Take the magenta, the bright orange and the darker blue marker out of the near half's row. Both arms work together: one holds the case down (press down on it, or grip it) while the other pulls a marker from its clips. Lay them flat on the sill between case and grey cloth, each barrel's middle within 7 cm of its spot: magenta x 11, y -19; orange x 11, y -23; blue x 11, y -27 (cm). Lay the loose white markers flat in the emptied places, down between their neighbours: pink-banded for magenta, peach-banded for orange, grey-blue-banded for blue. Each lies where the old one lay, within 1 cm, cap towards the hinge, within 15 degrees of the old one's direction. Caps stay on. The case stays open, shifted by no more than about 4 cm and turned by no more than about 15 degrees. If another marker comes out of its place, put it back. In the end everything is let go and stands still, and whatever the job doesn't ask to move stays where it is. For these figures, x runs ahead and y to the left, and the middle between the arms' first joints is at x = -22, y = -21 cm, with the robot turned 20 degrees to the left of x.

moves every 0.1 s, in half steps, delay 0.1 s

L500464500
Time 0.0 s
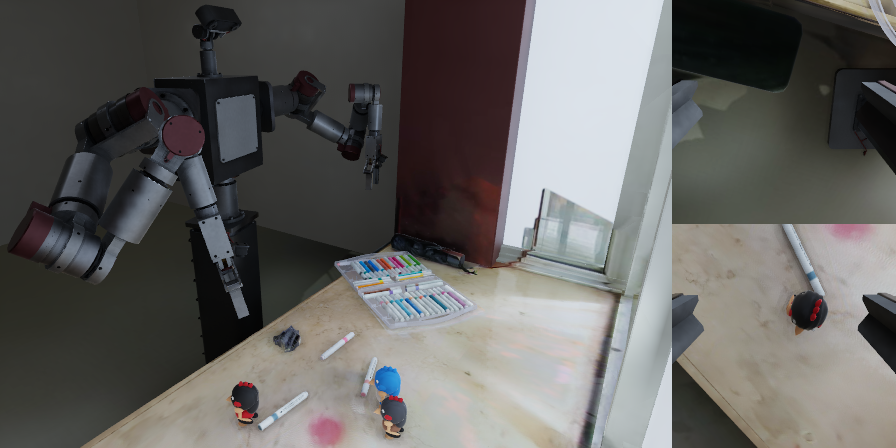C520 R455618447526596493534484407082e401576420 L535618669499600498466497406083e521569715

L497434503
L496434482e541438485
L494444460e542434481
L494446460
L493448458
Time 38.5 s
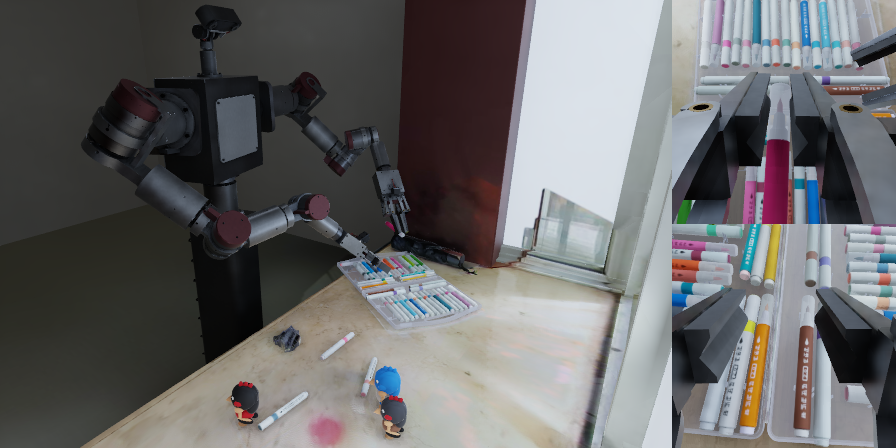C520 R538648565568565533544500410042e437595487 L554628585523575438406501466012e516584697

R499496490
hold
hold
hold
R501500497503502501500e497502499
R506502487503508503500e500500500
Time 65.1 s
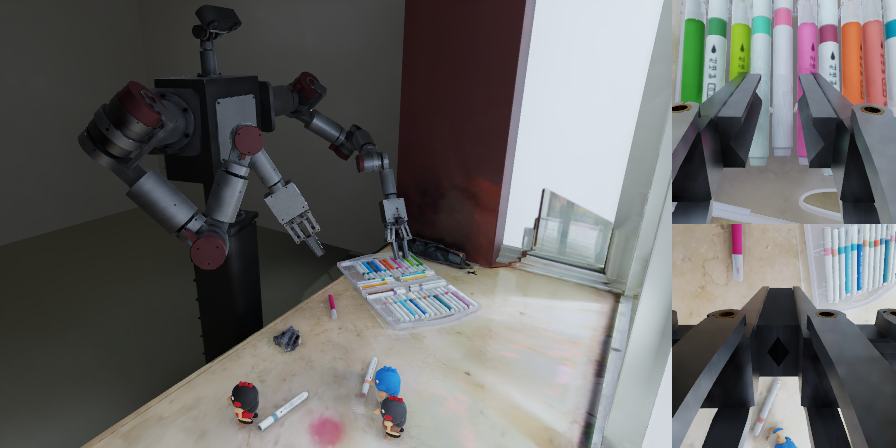C520 R491620527549587509585450516000e429598493 L558663614516588455406500466022e520570713

L503414501500500500519
L504392499500500500519
L506432500499500498511
L506480500
hold
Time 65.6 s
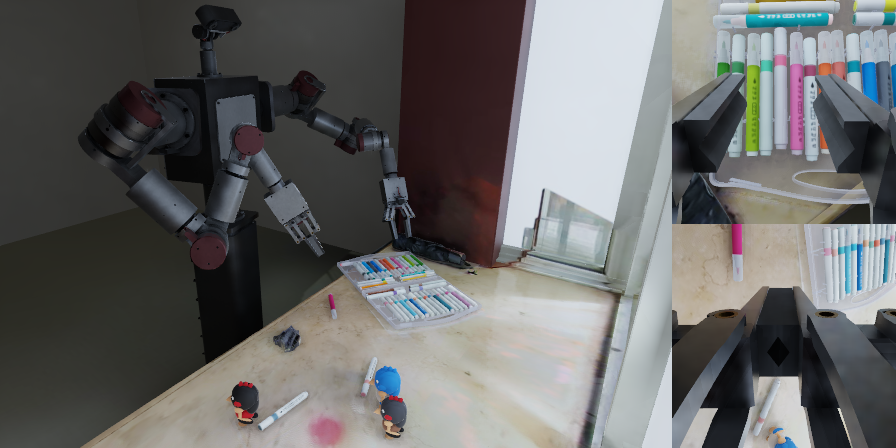C520 R491620527549587509585450516000e429598493 L558645614516587454406500467040e523564714

hold
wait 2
L502504495503500501500e503502490
L505520483506498504500e510510469
L508536468506498506500e516518443
L507546453510498509500e520522419
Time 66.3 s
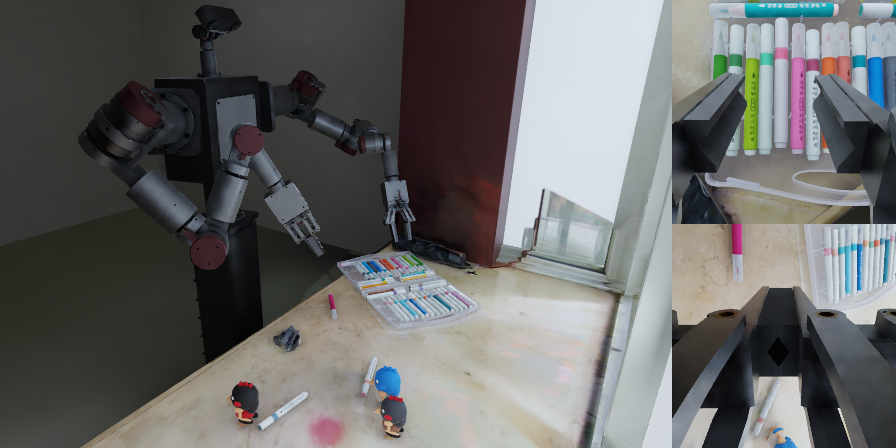C520 R491620527549587509585450516000e429598493 L559649613515589457406499465040e524565710

L502550440514498510500e522520395
L495544427516502509500e520514376
L493534426518502508500e513504370
L491520427519502506500e507494370
L489508432518504502500e499486379
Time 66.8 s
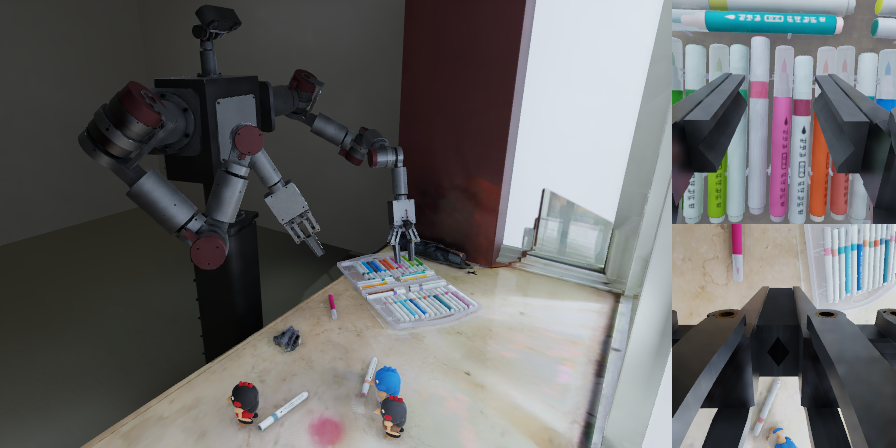C520 R491620527549587509585450516000e429598493 L559662599507596472407496463040e529569683

L489498440515504501500e494484398
L490492455511504500500e491484422
L492492471e493490458
L498496488e497496484
hold
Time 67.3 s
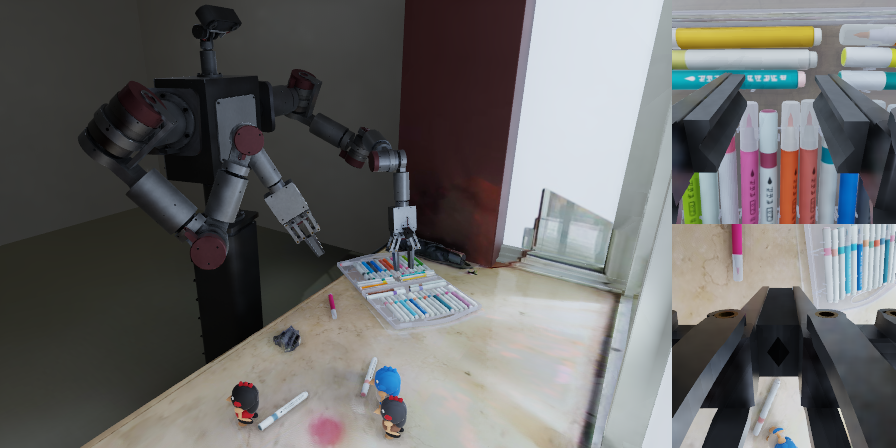C520 R491620527549587509585450516000e429598493 L557662588506598482406499465040e528566662

hold
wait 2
R503500501e497502499
R513502508504502499500e497500499
R528504518510508499500e499500503
R541506526513512500500e502498506
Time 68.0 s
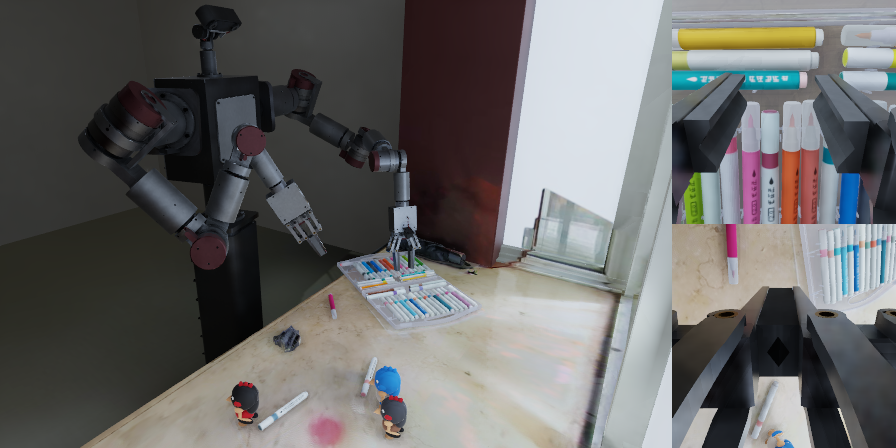C520 R494620528550586510585449512000e429598494 L557662588506598482406499465040e528566662

R553506534516514498500e505496509
R562508544520518497500e504496511
R568514548523520498500e505494513
R574520552523522500500e507494514
R575524556525524499500e508492516
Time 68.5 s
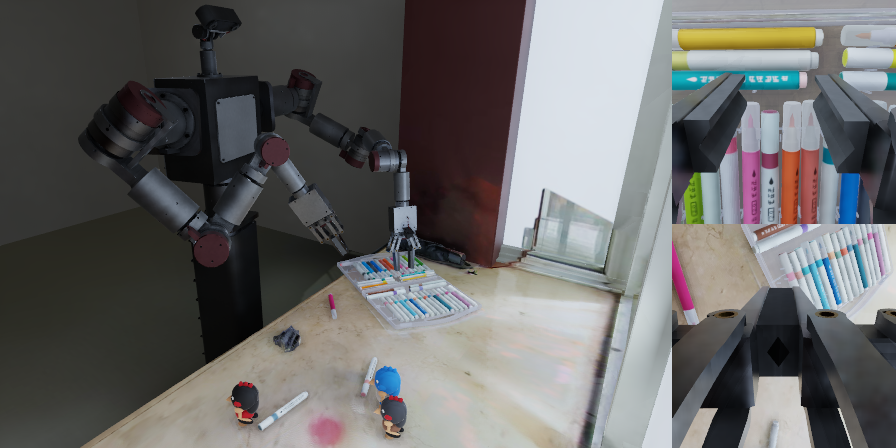C520 R509624538553583516585449488000e430597496 L557662588506598482406499465040e528566662

R576526560529524498500e506492517
R575532561530526500500e506492517
R572538559530528502500e507490519
R568540559532528501500e507490519
R562546554532528501500e506492517
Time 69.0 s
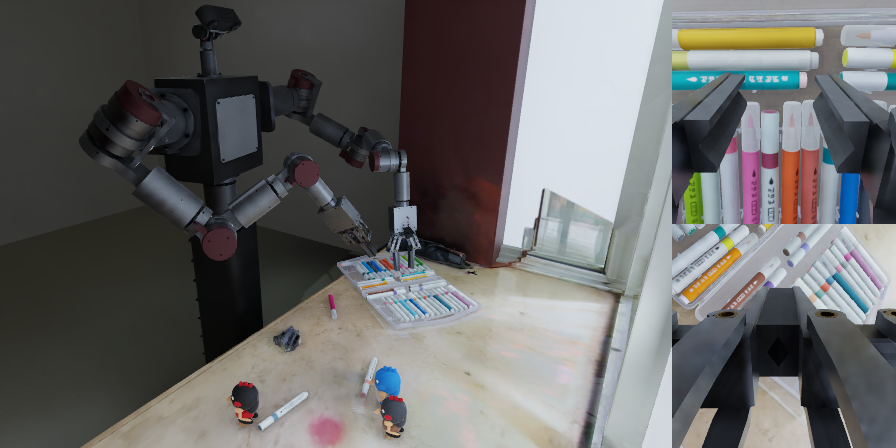C520 R530633553558578524577458452000e432595500 L557662588506598482406499465040e528566662

R555548553531528504500e507490519
R547548549529526504500e507490519
R541544545529526503500e504490518
R532544537528524501500e503492514
R525542534524522502500e503494514
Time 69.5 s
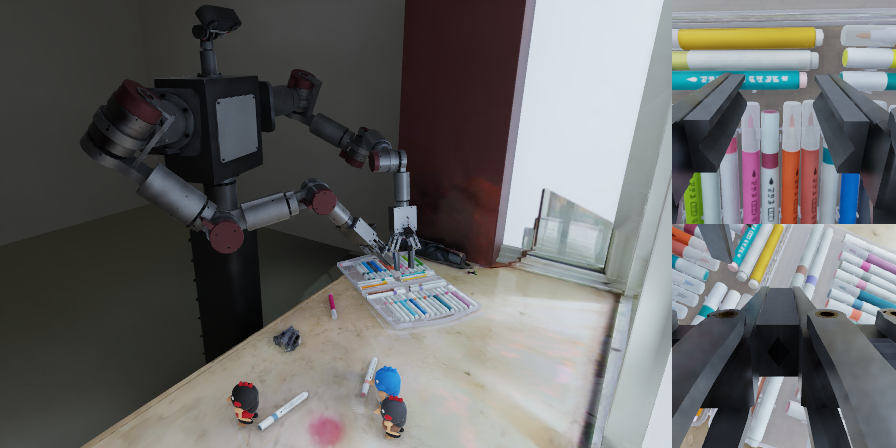C520 R543646566563571530561478423000e433592505 L557662588506598482406499465040e528566662

R520540527522520503500e505492513
R515534524520516502500e502492512
R509530518518516502500e501494510
R505522515513512502500e501496508
R504516511509506501500e502496506
